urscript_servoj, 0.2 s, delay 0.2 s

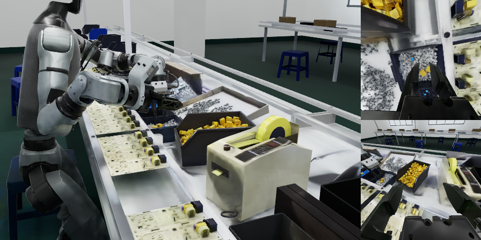R joints -8 -21 -58 -36 6 54 80, 238 -271 234, 87 40 -30, 41 -91 -4, 82. L joints -67 36 -51 12 9 35 -78, 303 52 91, -4 -33 -94, -98 18 -2, 21. Camera 20 -1056 467, 29 90 -33, 95 -31 0
servoj([-0.1309, -0.3695, -1.0055, -0.6286, 0.1037, 0.9343, 1.3906]) # right
rq_move(0) # right
servoj([-1.1713, 0.6322, -0.8988, 0.2044, 0.1529, 0.6179, -1.3529]) # left
rq_move(191) # left

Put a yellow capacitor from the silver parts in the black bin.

servoj([-1.2001, 0.7270, -1.0045, 0.2346, 0.0717, 0.4735, -1.3358]) # left
rq_move(189) # left
